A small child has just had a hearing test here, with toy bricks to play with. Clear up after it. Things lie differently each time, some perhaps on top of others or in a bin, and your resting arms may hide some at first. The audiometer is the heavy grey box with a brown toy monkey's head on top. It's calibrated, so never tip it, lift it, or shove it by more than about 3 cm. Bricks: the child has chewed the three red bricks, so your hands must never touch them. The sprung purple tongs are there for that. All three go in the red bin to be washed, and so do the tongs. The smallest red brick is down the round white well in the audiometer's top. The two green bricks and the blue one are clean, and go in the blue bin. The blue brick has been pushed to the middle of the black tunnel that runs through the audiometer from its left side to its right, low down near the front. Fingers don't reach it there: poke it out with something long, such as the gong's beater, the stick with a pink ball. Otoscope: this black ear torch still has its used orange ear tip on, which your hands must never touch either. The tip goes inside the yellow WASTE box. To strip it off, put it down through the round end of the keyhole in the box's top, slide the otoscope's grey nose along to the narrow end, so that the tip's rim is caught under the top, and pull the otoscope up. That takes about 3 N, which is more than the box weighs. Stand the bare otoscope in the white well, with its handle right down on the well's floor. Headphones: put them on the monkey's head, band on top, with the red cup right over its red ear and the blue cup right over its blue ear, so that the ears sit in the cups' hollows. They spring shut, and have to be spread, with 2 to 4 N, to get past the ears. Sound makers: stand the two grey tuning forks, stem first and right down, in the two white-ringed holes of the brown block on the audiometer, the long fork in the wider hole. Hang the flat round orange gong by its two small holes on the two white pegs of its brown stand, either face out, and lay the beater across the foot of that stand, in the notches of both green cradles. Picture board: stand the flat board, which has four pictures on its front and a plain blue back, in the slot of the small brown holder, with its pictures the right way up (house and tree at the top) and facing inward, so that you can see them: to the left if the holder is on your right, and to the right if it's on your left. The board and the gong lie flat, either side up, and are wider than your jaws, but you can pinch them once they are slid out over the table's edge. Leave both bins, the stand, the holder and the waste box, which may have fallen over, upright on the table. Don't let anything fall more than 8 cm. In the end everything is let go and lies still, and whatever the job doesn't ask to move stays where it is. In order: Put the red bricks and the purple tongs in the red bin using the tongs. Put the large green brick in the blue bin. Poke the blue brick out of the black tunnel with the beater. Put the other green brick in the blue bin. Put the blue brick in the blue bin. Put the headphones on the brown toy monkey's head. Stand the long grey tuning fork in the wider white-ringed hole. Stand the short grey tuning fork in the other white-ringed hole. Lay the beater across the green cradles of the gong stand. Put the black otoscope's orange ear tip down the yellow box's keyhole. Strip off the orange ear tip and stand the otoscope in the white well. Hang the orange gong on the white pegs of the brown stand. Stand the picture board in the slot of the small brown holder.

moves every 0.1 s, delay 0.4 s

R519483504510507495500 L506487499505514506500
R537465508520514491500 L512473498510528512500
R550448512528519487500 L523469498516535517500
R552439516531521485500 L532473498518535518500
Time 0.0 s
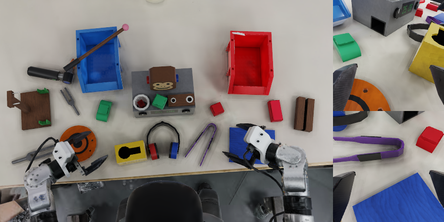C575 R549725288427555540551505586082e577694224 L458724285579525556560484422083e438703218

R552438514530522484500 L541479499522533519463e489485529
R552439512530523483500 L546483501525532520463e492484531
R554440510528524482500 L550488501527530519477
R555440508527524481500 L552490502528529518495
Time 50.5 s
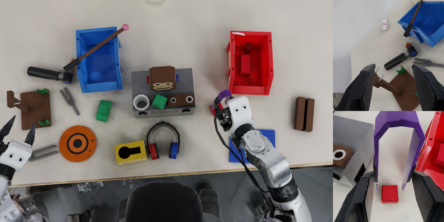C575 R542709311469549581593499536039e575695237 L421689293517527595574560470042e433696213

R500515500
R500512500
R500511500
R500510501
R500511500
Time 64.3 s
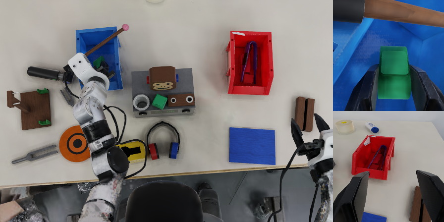C575 R585688294483526595598502517052e578687211 L456726344495567574580459543036e470693268

L500497502
hold
L501491491
L502484481
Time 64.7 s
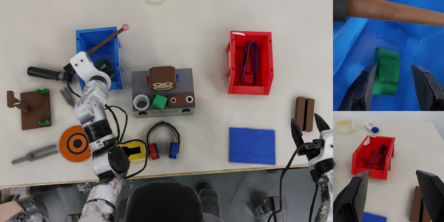C575 R585688294483526595598502517052e578687211 L457725345495566575581459541040e470692268

L500478474
L499477472
L500486481
L500494490
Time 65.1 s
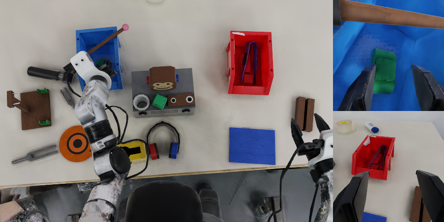C575 R585688294483526595598502517052e578687211 L458723344495565576582459540040e471693268

L501502496
L502503498
L502504498
L502504498
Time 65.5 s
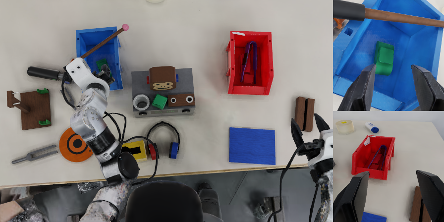C575 R585688294483526595598502517052e578687211 L458716336494564576582459541040e476696265

L501503499
hold
hold
hold
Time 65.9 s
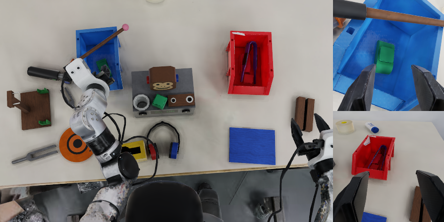C575 R585688294483526595598502517052e578687211 L458716336494565576582459541040e476696265

L499496498501509513500
L497491497503516527500
L495487496505521537500
L497484497507522539500
L494485496506521539494
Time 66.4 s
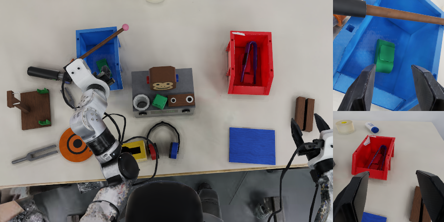C575 R585688294483526595598502517052e578687211 L458716336495565576583460540040e475697265

L492486496507520539494
L488487495506519540500
L486488494505519540500
L483488494503519539500
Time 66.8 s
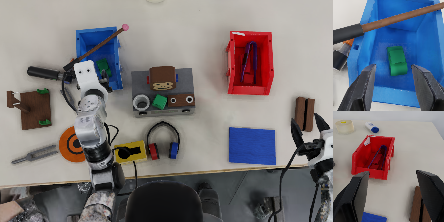C575 R585688294483526595598502517052e578687211 L455714333488559580599497517039e465701260

L481488494502518539500
L481487493500516539500
L481486492500515540500
L480485492499515540500
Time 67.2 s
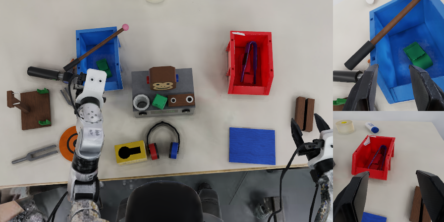C575 R585688294483526595598502517052e578687211 L450712331483548586589545492035e451702253

L480485492498515540500
L486486497500509526500
L493489500503503511500
L494489503504499502500
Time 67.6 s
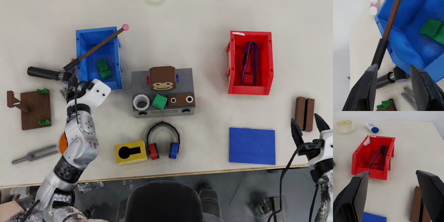C575 R585688294483526595598502517052e578687211 L444710327481543588553580473035e438696248

L492486503505498501500
L491485504505498501500
L490484504505497501500
L492487503504497500500
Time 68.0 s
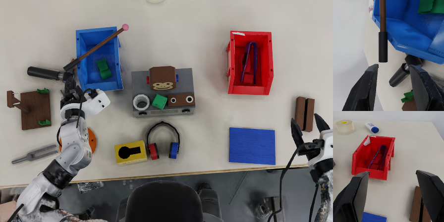C575 R585688294483526595598502517052e578687211 L442710325481542589525590463035e432689246

L493492501503498500500
L496496501
L499498501
hold
